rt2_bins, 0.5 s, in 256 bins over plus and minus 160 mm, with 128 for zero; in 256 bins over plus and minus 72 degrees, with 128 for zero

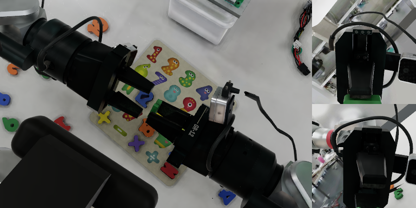R 233 3 190, -1 100 -1, 76 0 -64, 24. L 238 46 191, 2 -100 -1, 68 1 73, 44. Camera 148 -45 826, 15 10 -98, 54 -84 0

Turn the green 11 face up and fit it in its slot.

0 128 128 128 128 128 128 216 128 118 129 128 128 128 134
